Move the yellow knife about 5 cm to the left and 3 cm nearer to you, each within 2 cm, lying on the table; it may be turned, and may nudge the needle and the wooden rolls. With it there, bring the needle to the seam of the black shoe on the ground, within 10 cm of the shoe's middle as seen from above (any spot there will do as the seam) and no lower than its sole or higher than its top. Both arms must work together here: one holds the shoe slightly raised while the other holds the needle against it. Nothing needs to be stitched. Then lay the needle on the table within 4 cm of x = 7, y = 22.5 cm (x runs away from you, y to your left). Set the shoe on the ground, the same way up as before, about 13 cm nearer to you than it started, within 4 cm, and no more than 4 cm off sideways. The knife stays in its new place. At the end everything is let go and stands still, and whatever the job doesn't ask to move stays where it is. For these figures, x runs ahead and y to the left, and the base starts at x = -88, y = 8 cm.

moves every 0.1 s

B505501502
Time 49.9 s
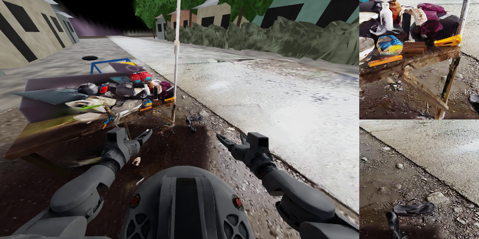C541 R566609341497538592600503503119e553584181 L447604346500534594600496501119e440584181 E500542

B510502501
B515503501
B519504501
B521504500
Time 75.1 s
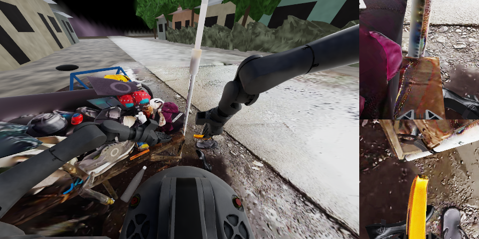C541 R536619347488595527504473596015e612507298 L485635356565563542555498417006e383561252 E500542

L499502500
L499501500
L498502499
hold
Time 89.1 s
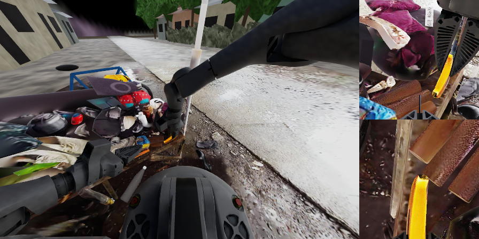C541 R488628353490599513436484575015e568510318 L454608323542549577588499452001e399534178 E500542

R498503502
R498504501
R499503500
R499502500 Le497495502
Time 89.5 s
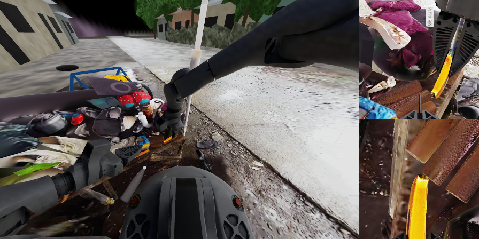C541 R488629354490599513436484575015e568510318 L454608323542548577588499453001e399534178 E500542

R499502499 Le498495502
R499502499
R500502499
hold
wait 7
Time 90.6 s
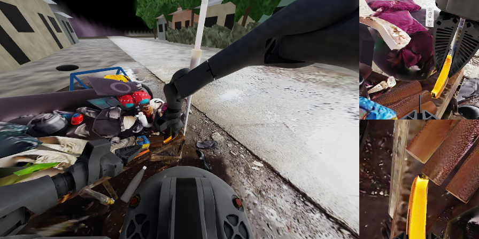C541 R488629354490599513436484575015e567510318 L454608323542548577588499453001e398533179 E500542

R499502500499500500514
R499502500499500500509
hold
hold
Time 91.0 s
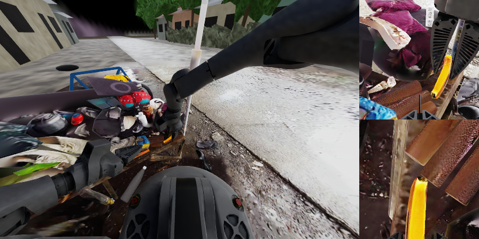C541 R487629354490599512436484575024e568510318 L454608323542548577588499453001e398533179 E500542

hold
hold
R503486497
R505472495
R505463496
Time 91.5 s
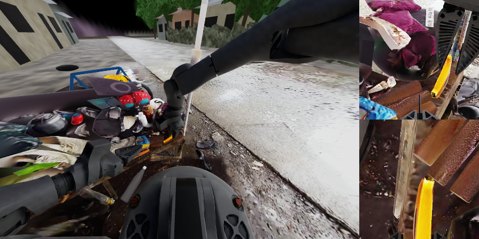C541 R489623352490599511435485575024e570507317 L454608323542548577588499453001e398533179 E500542

R506462496
R515471494501507502500
R523480493502513503500e528493494
R531490493502517503500e532502495
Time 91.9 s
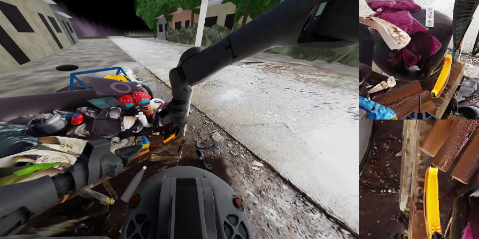C541 R495614349489598514445482581024e578501314 L454608323542548577588499453001e398533179 E500542

R534498491500519504500
R536502489500519504500
R536501489500519503500
R537501489500519503500
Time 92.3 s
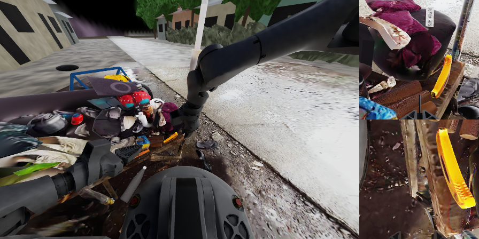C541 R509614344488598518470479593024e590505312 L454608323542548577588499453001e398533179 E500542

R536501489500519503500
R535504490500519503500
R535506492500518503500
R533512495501518504540
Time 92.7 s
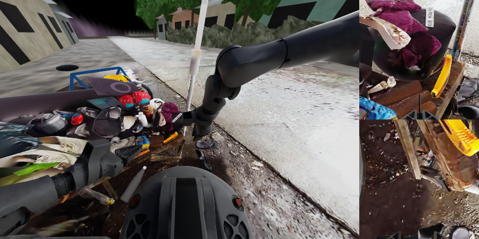C541 R522616341489597522496477597033e602512308 L454608323542548577588499453001e398533179 E500542

R529515498501519504540e524507485
R527521501500519504526e519504487
R521518510503518504508
R520521512503519504500
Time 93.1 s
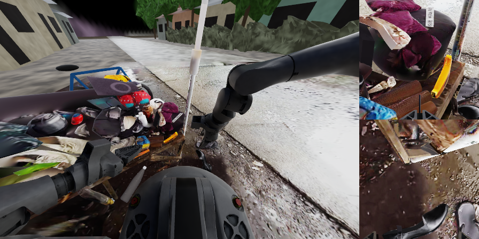C541 R532625342490596527523475594067e610517302 L454608323542549577588499453001e398533179 E500542

R520527508501519505500
R521529507501519505500
R521529507501519504500
R521529507500519504500
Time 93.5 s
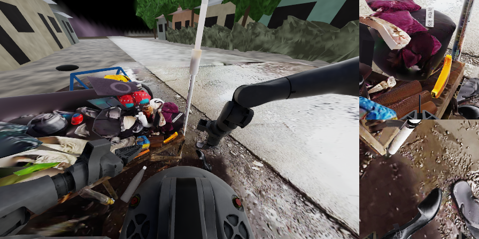C541 R540636346493594532548475584067e615525297 L454608323542549577588499453001e398533179 E500542

R521529507500519505500
R522530506501519505500
R522530506501519504500
R521531505500519504500
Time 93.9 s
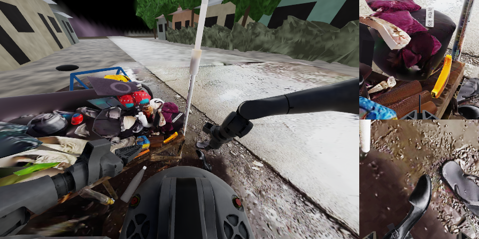C541 R549647350496593536569477568067e620534292 L454608323542549577588499453001e398533179 E500542

R519531505501519504500
R515534503500516505500
R512537501499512505500
R510533502499509504500
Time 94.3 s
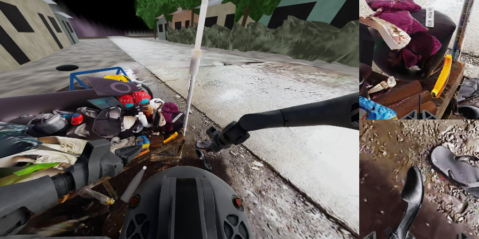C541 R554660352497593537583482553067e621541289 L454608323542549577588499453001e398533179 E500542

R506533500499507504500
R503536500499507504500
R503539499499507504500e496525495
R501524499499504502500e498518495
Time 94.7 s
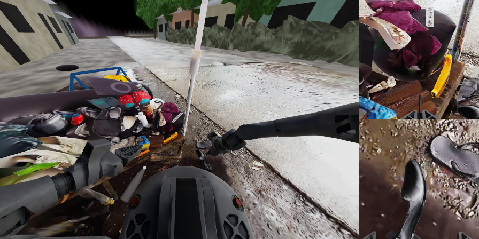C541 R555673353495593537588486545067e620549287 L454608323542548577588499453001e398533179 E500542

R502526497498504503500
R502532500499505504500
R502537501500506504500
R500523500500504503500
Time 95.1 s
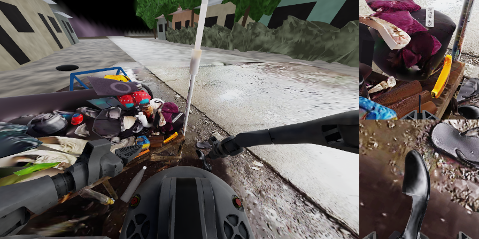C541 R556685353493593536591491540067e618555286 L454608323542548577588499453001e398533179 E500542

R500523500499504503500
R500530504499505504500
R501534502499506504500
R500523500500504503500e494518494
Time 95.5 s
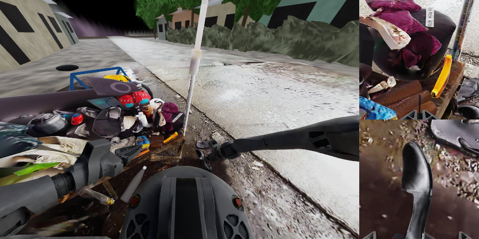C541 R557695355491593536594496534067e616561285 L454608323542548577588499453001e398533179 E500542

R500519500500503502500e495516493
R502520498499504502500
R501519498499503502500
R499514501500503502500
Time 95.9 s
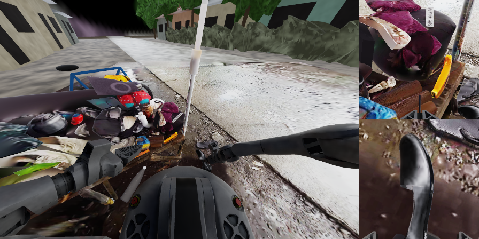C541 R557703354490593536595498530067e614566284 L454608323542548577588499453001e398533179 E500542

R499511501500503502500
R499509501
R499507501
R499506502500502501500
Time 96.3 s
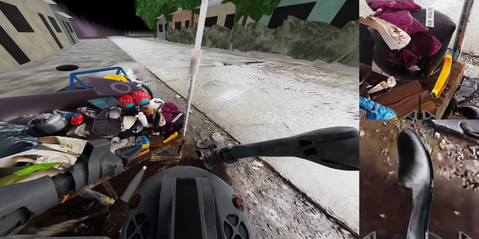C541 R557706354490593536596499528067e612568284 L454608323542548577588499453001e398533179 E500542

R499505502
R499505501499502502500
R499505501
R500503502
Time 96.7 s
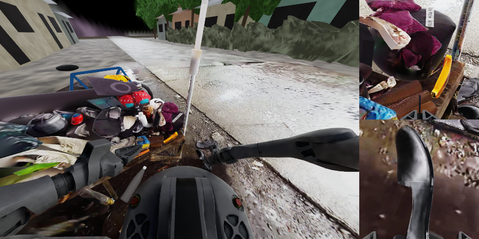C541 R558709355489593536596501527067e612569283 L454608323542548577588499453001e398533179 E500542

hold
R498499502
R498499502
R499499502
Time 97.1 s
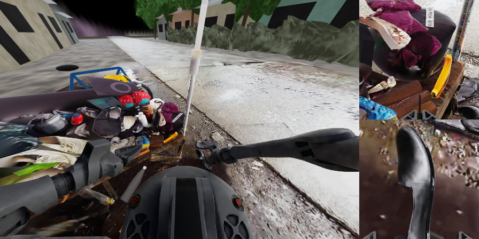C541 R557709355489593536596501527067e611570284 L454608323542548577588499453001e398533179 E500542

hold
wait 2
R497513505
R494527510
R493525507
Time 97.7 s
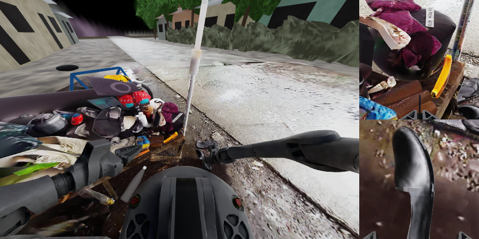C541 R557714358489593536597501526067e607574285 L454608323542549577588499453001e398533179 E500542

R493524506
R494524508
R495519505
R496516503
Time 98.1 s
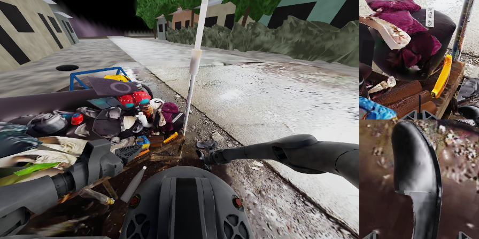C541 R555723361489593536597501526067e599580286 L454608323542548577588499453001e398533179 E500542

R497515504
R497513503
R497508501
R497506501
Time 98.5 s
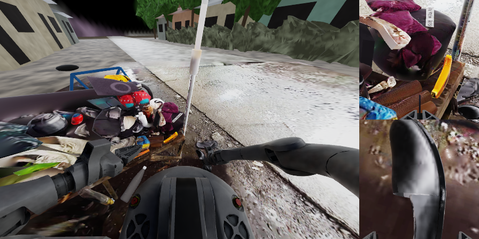C541 R554727362489593536597501526067e594583286 L454608323542548577588499453001e398533179 E500542

R498507501
R498507501e492509495
R498507501
R501509496
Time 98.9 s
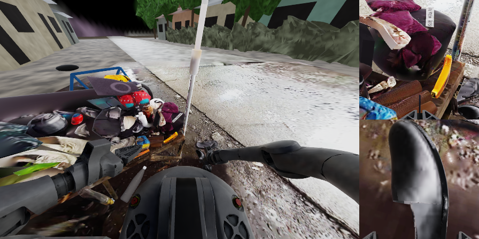C541 R554729364489592536597502525067e591586285 L454608323542548577588499453001e398533179 E500542

R501508497
R500506500
R499504499500498499492
R499502498500498499492
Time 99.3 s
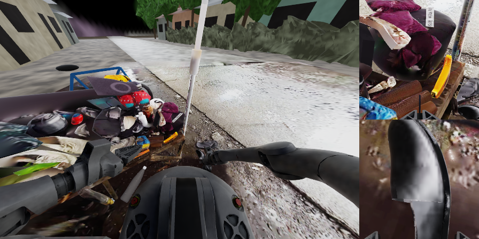C541 R554730364489592536597502526061e589587284 L454608323542548577588499453001e398533179 E500542

R500501498500499500484
R501501498500499500484
R501501499500499499484
R500501499500500499484
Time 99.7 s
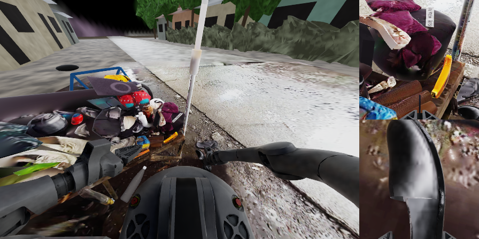C541 R554731364489592536596501527039e589587284 L454608323542548577588499453001e398533179 E500542

R500501499500500500484
R500500499500500500492
R500500499500500500492
R500500499500500500492
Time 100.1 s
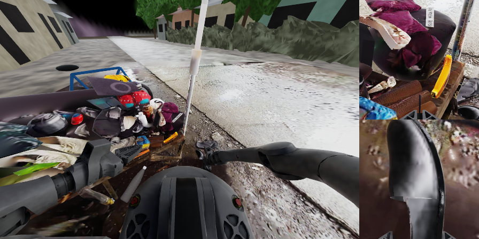C541 R553731364489592536596501527038e589587284 L454608323542548577588499453001e398533180 E500542

hold
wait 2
R500495500 L513507503495502504499
R500489500 L526514506490503507499
R501488503 L528511505491505506499
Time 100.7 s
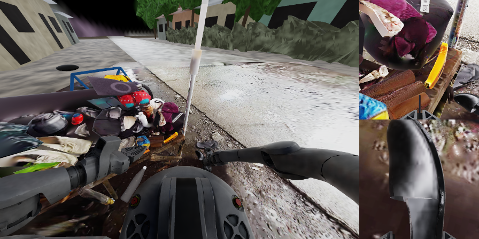C541 R553729362489593536596501527038e592585284 L459612324540558571588498452001e391536189 E500542

R503484504501499500490 L528510507492506507499
R503482500500497500490 L530513509490506509499
R504484501 L526509508493506509499e471498578
R505482498501496500490 L524508511494506509499e479479588
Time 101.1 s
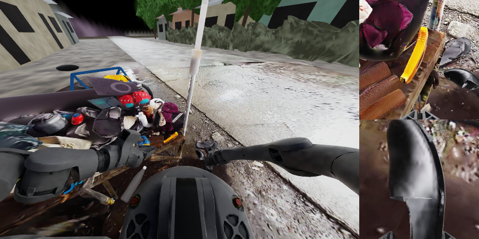C541 R553724359487593535595502531038e598581285 L469617325538570560585499447001e380538216 E500542

R505480492501493500490 L530514509490506509499
R506483495501494500490 L524509511493506508499
R507482496501494500490 L524509511493506509499
R505480492501493500490 L508512509494501504499
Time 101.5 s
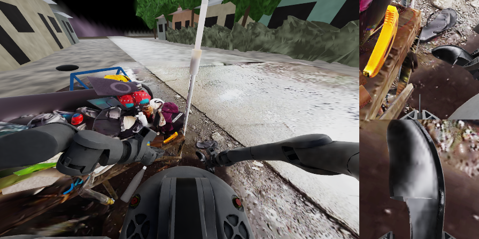C541 R555718354484593533592502540038e606576284 L479625324536580547582497442001e379529245 E500542

R504485497501496500490 L520501519494504508499e509553581
R503489502501498500490e508496495 L520496523496505509499e513559585
R502493504e504499496 L538498524493509510499e522534615
R502498501 L556501525491513511499e537501644
